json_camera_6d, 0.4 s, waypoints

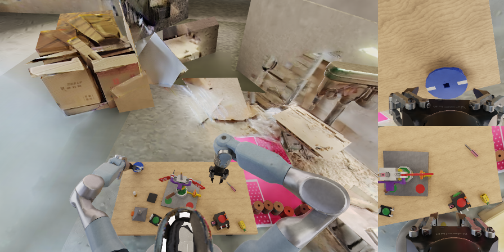R 141 289 977, -3 71 70, 98 16 -12, 35. L -398 312 1440, 17 25 95, -93 -29 24, 103. Camera 1676, 2 -68 -74
{"right": {"position": [0.141, 0.289, 0.977], "rotation": [0.199, -0.684, 0.701, 0.980, 0.159, -0.123], "gripper": 0.035}, "left": {"position": [-0.398, 0.312, 1.440], "rotation": [-0.334, 0.925, -0.183, -0.927, -0.287, 0.241], "gripper": 0.103}}

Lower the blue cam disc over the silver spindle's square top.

{"right": {"position": [0.141, 0.289, 0.977], "rotation": [0.199, -0.684, 0.702, 0.980, 0.158, -0.123], "gripper": 0.036}, "left": {"position": [-0.394, 0.320, 1.470], "rotation": [-0.335, 0.924, -0.182, -0.927, -0.289, 0.240], "gripper": 0.103}}
